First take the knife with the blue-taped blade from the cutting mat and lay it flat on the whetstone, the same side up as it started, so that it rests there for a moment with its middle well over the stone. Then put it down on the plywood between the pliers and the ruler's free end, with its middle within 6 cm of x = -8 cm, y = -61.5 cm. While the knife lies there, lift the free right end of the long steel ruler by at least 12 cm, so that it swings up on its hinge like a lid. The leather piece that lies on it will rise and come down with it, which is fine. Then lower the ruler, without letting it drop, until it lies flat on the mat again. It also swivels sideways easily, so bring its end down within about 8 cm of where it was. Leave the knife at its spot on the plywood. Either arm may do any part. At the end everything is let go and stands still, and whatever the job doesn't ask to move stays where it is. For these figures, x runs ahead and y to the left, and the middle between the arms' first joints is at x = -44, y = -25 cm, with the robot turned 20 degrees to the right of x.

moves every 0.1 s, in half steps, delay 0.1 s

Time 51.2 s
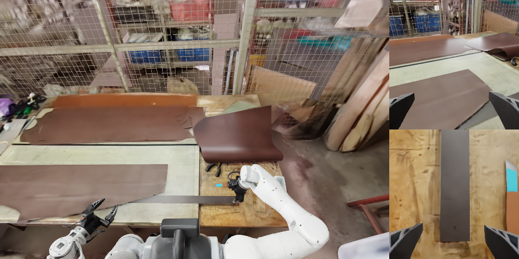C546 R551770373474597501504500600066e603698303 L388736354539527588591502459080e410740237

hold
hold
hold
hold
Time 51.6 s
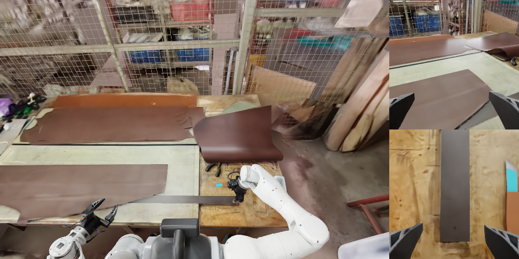C546 R551770373474597501503500600066e603698303 L388736354539527588591502459080e410740237

hold
hold
hold
hold
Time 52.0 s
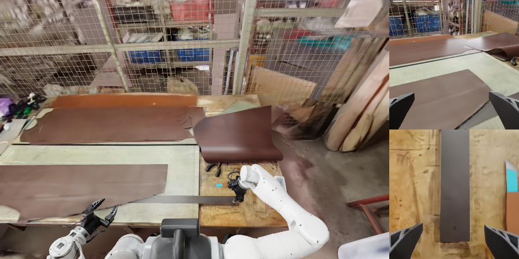C546 R551770373474597501503500600066e603698303 L388736354539527588591502459080e410740237

done
